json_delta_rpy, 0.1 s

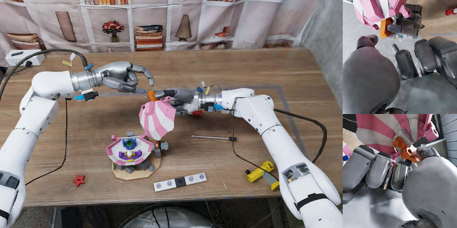R 520 8 271, -45 74 49, -31 -65 69, 14, tips -44 -152 230, -44 -175 230, -14 -138 140, 5 -143 133, 21 -150 124. L 538 29 287, -62 -74 -26, 78 -54 -31, 34, tips -67 146 221, -67 190 221, -32 150 130, -10 154 129, 2 168 110. Camera 34 -9 875, 57 -4 -82, -7 -100 0

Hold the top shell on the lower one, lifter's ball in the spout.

{"right": {"grip": 0.05}, "left": {"position": {"x": -2.0, "y": -2.6, "z": -1.1}, "grip": 0.35}}
